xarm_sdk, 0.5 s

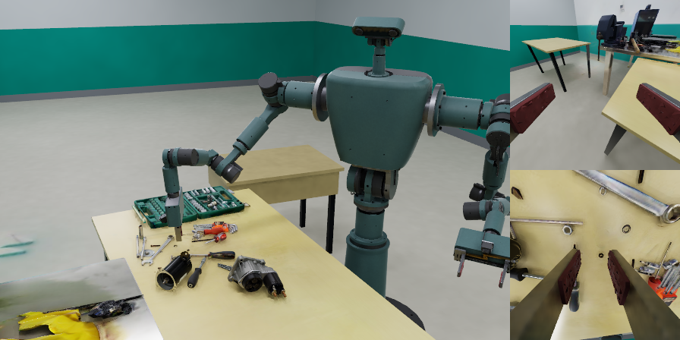R 530 -500 68, -5 5 -100, -84 -55 2, 25. L 514 417 180, 96 -1 -26, -1 -100 0, 86. Base. Camera 1750 480 862, -82 -46 -34, -49 87 0
right.set_servo_cartesian([530.5, -500.1, 68.4, 179.1, 4.2, -56.7])
right.set_gripper_position(250)
left.set_servo_cartesian([514.4, 417.1, 179.8, 180.0, -74.7, -0.4])
left.set_gripper_position(850)
base.move(0.0, 0.0, 0.0)

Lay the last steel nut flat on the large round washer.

right.set_servo_cartesian([567.8, -487.1, 34.2, 180.2, 0.0, -58.8])
right.set_gripper_position(234)
left.set_servo_cartesian([514.2, 417.4, 179.9, 180.0, -74.8, -0.4])
base.move(0.0, 0.0, 0.3)
